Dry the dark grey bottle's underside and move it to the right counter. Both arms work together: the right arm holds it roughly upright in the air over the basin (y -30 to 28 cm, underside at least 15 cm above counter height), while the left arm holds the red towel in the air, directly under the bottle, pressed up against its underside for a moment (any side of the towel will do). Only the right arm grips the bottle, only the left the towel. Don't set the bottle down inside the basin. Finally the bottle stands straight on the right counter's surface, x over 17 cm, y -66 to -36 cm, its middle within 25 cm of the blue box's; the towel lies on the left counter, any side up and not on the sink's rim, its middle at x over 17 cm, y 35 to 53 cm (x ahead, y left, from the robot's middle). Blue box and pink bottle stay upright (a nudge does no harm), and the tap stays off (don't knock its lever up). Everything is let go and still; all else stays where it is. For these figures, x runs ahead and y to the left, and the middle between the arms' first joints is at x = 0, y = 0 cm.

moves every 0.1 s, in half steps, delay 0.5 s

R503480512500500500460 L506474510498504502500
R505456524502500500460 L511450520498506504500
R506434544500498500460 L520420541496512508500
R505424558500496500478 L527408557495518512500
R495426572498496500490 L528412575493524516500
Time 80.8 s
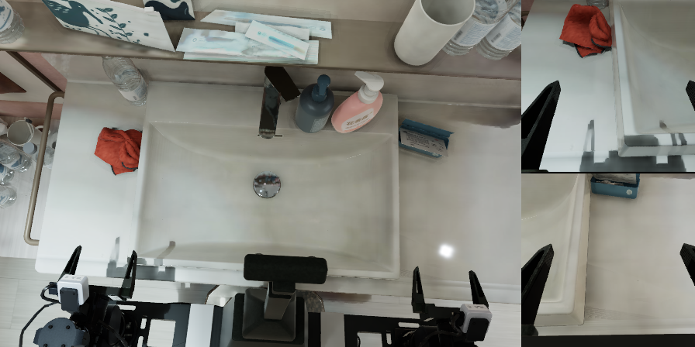C578 R589708246504528596600502495101 L425709256509531595600498492101

R488432579 L526424583491526518500
R492446576 L524446579491528516500
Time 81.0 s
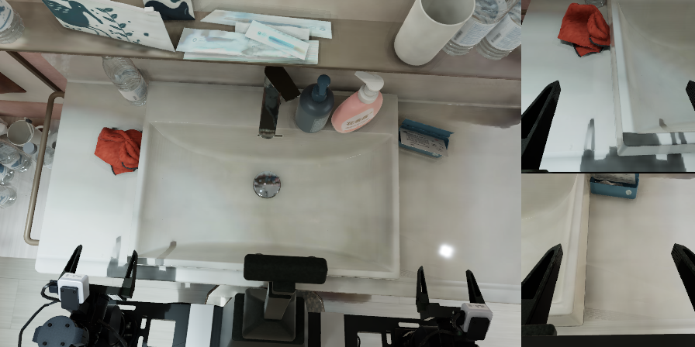C578 R589707247505528596600502495077 L426707257510533594599498490101

R485456573498498498500 L520460573493526514500
R479468559 L501478558493512512500
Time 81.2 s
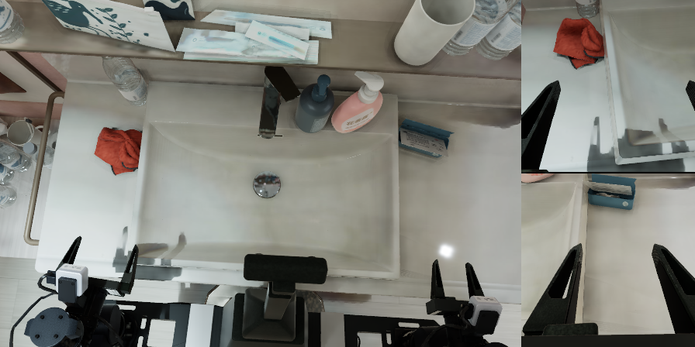C578 R591699253505528596600501494047 L429697262517536592598502481101

R469472560500492502500 L503486554493518512500
R471474565 L503490558491522514500
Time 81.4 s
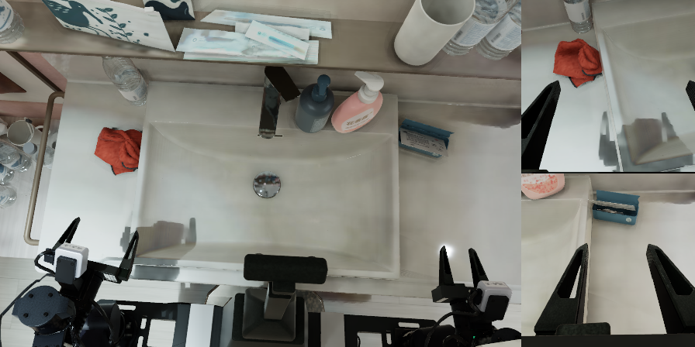C578 R590692260504529596600502495046 L431689270521540589596509473101

R473478559 L495494556490514510500
R465484558498496500500 L494500552492518510500
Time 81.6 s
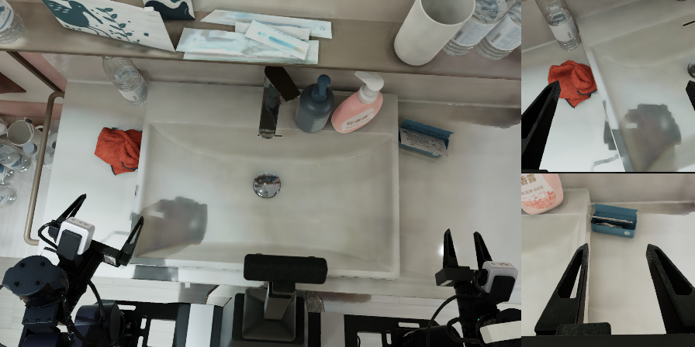C578 R590688266506529595600501494046 L434685277528543586592513463101

R461484562 L492506552493522514500
R461486558 L488506549493516512500
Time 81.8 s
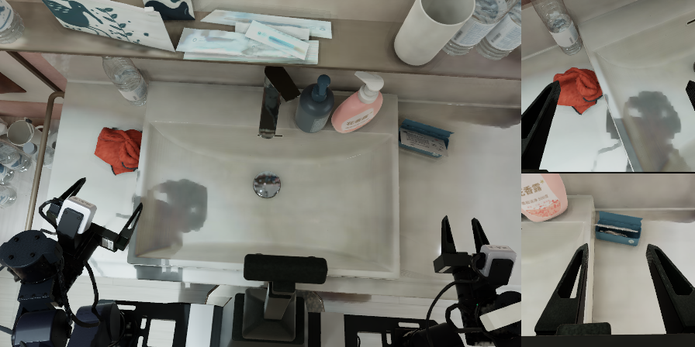C578 R587685271503530595600501496046 L435684282533546582588516455101

R457492556498498500500 L486512547490518510500
R451494556 L482518549493522512500
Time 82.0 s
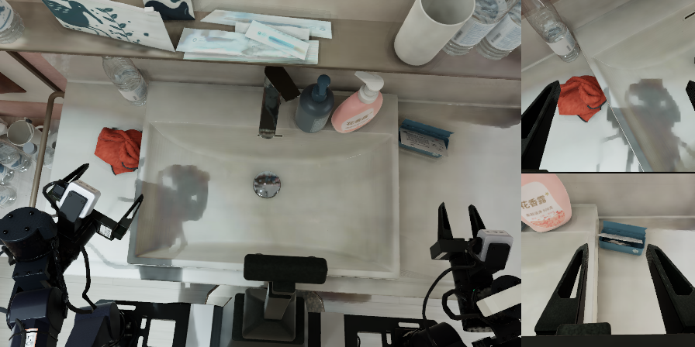C578 R585684277503530595600501497046 L435684288536551578584518449101

R450496550 L480518545493516512500
R446500547498496500500 L478526539491516512500
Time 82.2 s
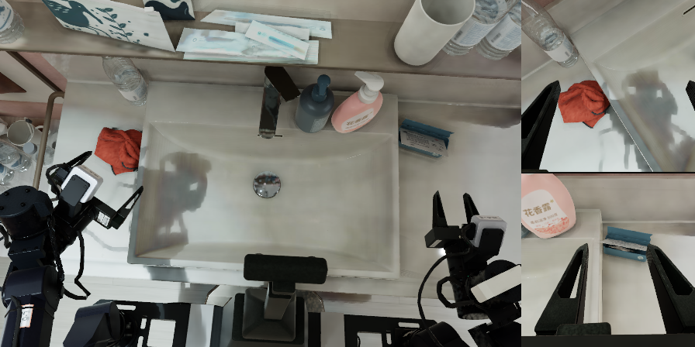C578 R582682283503530595600501497046 L435684293540554574579522442101

R442502549 L476528539493522512500
R446502545 L474524537492518510500
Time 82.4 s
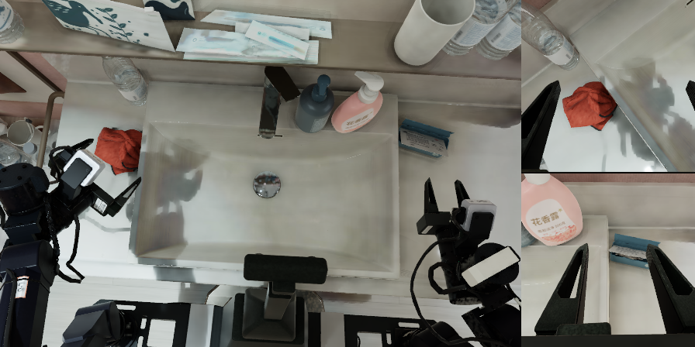C578 R579681287503531595600501497046 L434685297543558569573523436101

R442508539 L470532533490516510500
R436510539500498500500 L466536534493520512500
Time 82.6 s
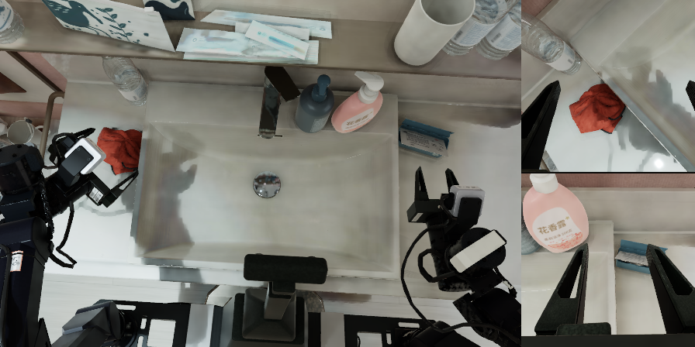C578 R574681292502532595600500497046 L432688301544562564568524430101

R440510535 L467532530492516510500
R437514531 L463540526490516510500
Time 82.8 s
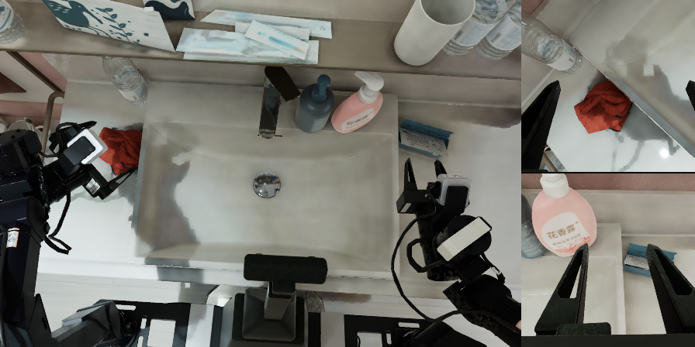C578 R569681296502532595600500498046 L430691305547566559560526424101

R433514529498498502500 L459544526493520514500
R437516525 L461538524493516512500
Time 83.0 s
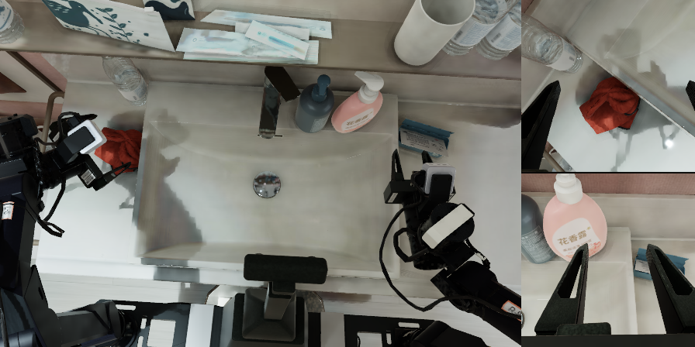C578 R564682300502532595600500498046 L428694308547570554553526420101

R437518519 L459546518490518510500
R435520517 L455548516493520512500
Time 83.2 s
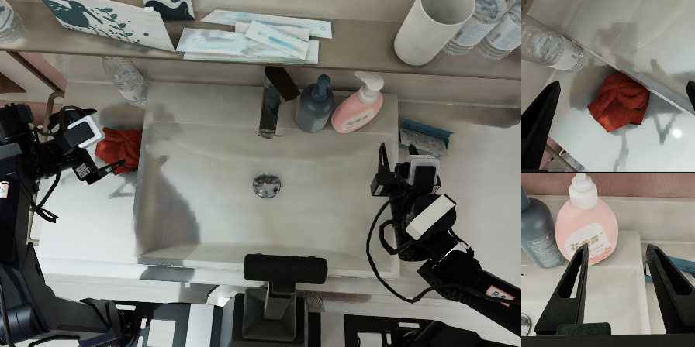C578 R558683303501533594600500499046 L425698311548573549547525415101

R435520515500496500500 L455546514493516512500
R460512510 L472524509494508506500
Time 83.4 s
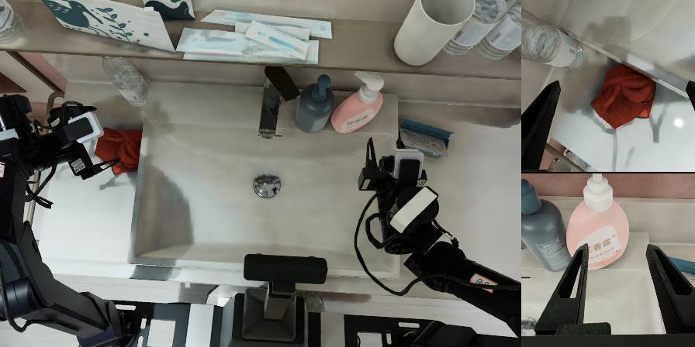C578 R552684306501533594600501499046 L421702313548576543538527411101

R470508505 L478518505496506504500
R470506505 L476518503498508506500
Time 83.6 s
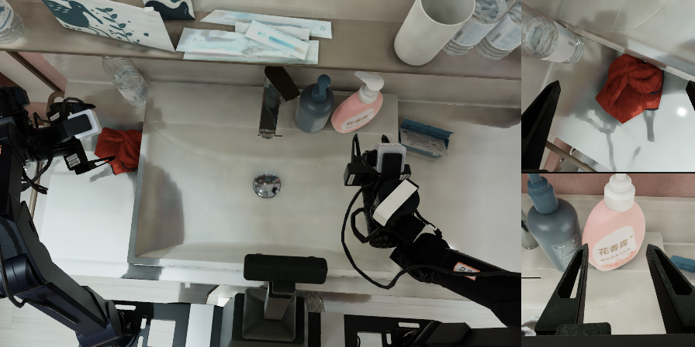C578 R547686307501534594600500499046 L418706314548579538530525408101

R466506506 L474522503498508506500
R472510505 L476520503496506506500
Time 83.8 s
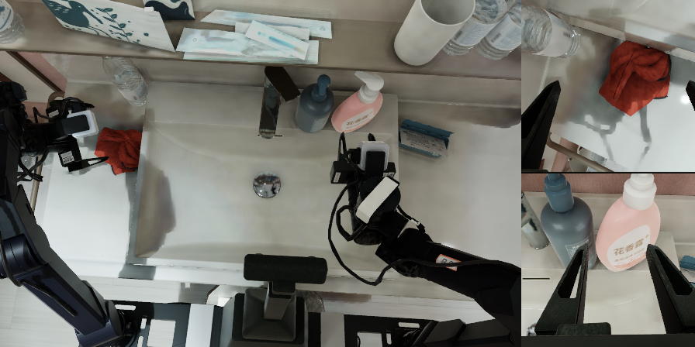C578 R543688308500534594600500500046 L415710316547582533524524406101

R478506503 L482514503498504504500
R482502503 L484510503500504504500
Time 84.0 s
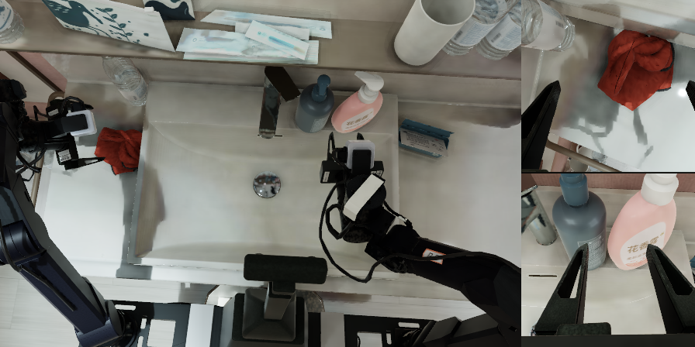C578 R539690309500535594600499501046 L412713316547583530520523405101

R482502503 L486510501498504504500
R482502505500500502500 L486510501
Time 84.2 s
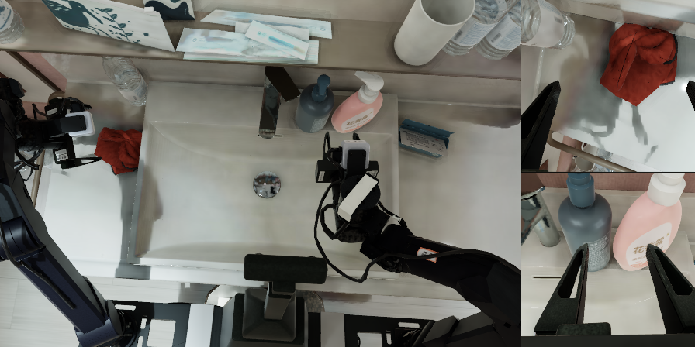C578 R536690309500534594600500501046 L410716317546585528516523404101

R482502505 L486508503498504502500
R486500505 L486508501
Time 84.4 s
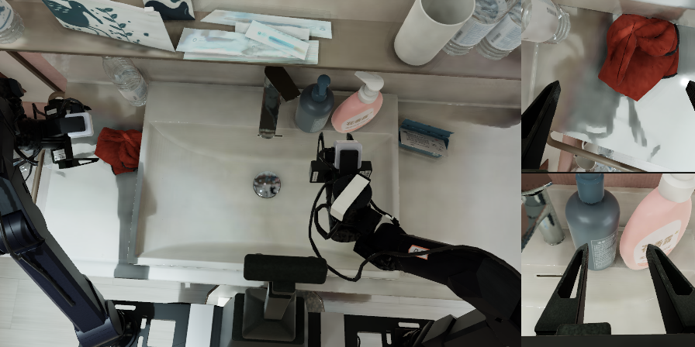C578 R534691309500534594600499501046 L409718317545585526514522403101

R490502502 L490504502
R494500502 L494500500
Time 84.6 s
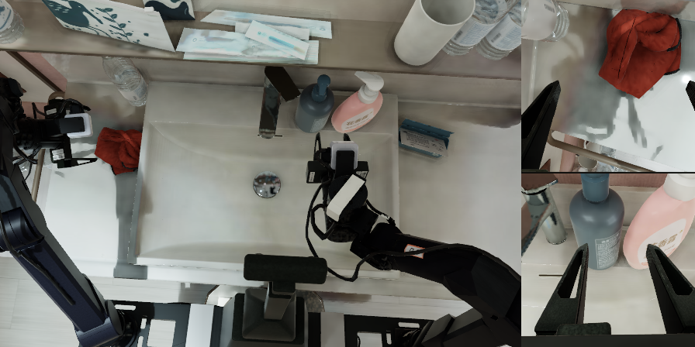C578 R533692309499534594600499501046 L408719317544586525512521403101

R496498502 L496496500
R498496502 L496496500
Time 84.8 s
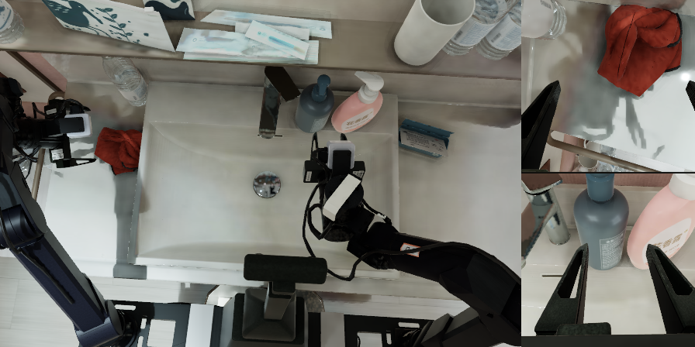C578 R531692310499534594600500501046 L407720317544587523511521403101

R498496502 L496498500
R498498502 L496498500
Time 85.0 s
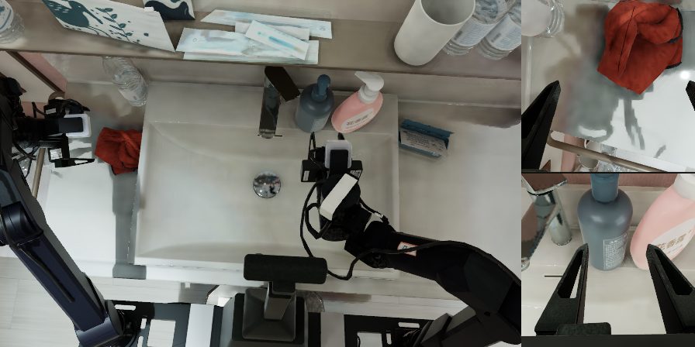C578 R531692310499534594600500501046 L406721317544587523510520403101

L496498500
hold
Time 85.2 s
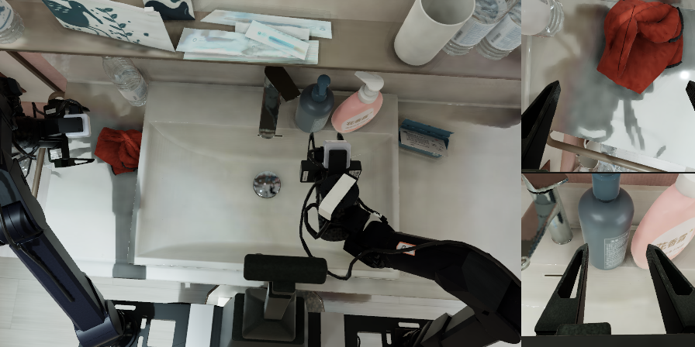C578 R531692310499534594600500501046 L406721317544587523511520403101

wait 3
R497502518 L502514500498508498500
R496504534 L502528502496514494500
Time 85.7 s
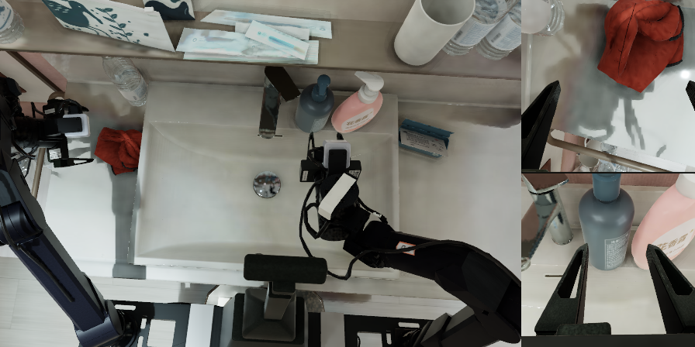C578 R531692310499534594600500501046 L406720317544587523511521403101

R497508556 L504550504489518488500
R499512568 L508562504487522485500
R499512572 L508566504487524483500
R499512564 L510558506487522485500
